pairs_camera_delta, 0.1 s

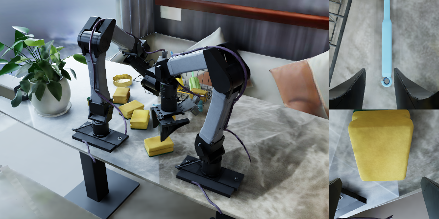R -16 78 1171, 2 86 51, 32 48 -82, 87. L -28 -82 1438, 73 64 22, -20 52 -83, 31. Camera 757, 0 -85 -52

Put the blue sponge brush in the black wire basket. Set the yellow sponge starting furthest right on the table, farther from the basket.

R: position x=-1 y=-2 z=-3 rotation rx=+0.0 ry=-0.4 rz=+0.7 | L: position x=+2 y=+7 z=-3 rotation rx=-1.9 ry=+0.9 rz=-0.6 grip=-1
